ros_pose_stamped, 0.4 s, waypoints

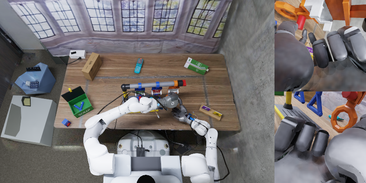R 474 -219 122, 75 55 37, 4 -59 81, 85, tips -66 -110 238, -66 -213 238, -21 -141 139, -5 -146 136, 10 -155 126. L 464 -194 210, 74 -18 -65, -1 -97 26, 32, tips -47 142 228, -47 183 227, -19 148 133, 3 148 132, 18 157 122. Camera -38 34 1387, 43 1 -90, -1 -100 -2
right_pose: {position: {x: 0.4741, y: -0.2195, z: 0.1220}, orientation: {x: 0.373, y: 0.421, z: 0.808, w: 0.172}}
right_gripper: {position: 0.0850}
right_thumb: {thumb_x: -0.0663, thumb_y: -0.1097, thumb_z: 0.2382}
right_index: {index_x: -0.0664, index_y: -0.2127, index_z: 0.2383}
right_middle: {middle_x: -0.0212, middle_y: -0.1412, middle_z: 0.1386}
right_ring: {ring_x: -0.0055, ring_y: -0.1461, ring_z: 0.1360}
right_little: {little_x: 0.0097, little_y: -0.1554, little_z: 0.1261}
left_pose: {position: {x: 0.4638, y: -0.1942, z: 0.2104}, orientation: {x: 0.906, y: 0.050, z: 0.401, w: 0.122}}
left_gripper: {position: 0.0315}
left_thumb: {thumb_x: -0.0468, thumb_y: 0.1424, thumb_z: 0.2278}
left_index: {index_x: -0.0466, index_y: 0.1832, index_z: 0.2272}
left_middle: {middle_x: -0.0190, middle_y: 0.1478, middle_z: 0.1332}
left_ring: {ring_x: 0.0026, ring_y: 0.1482, ring_z: 0.1321}
left_little: {little_x: 0.0184, little_y: 0.1567, little_z: 0.1216}

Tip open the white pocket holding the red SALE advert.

right_pose: {position: {x: 0.4680, y: -0.2246, z: 0.1182}, orientation: {x: 0.375, y: 0.422, z: 0.807, w: 0.173}}
right_gripper: {position: 0.0867}
right_thumb: {thumb_x: -0.0662, thumb_y: -0.1100, thumb_z: 0.2383}
right_index: {index_x: -0.0662, index_y: -0.2124, index_z: 0.2384}
left_pose: {position: {x: 0.4581, y: -0.1930, z: 0.2144}, orientation: {x: 0.907, y: 0.048, z: 0.400, w: 0.123}}
left_gripper: {position: 0.0341}
left_index: {index_x: -0.0463, index_y: 0.1824, index_z: 0.2270}
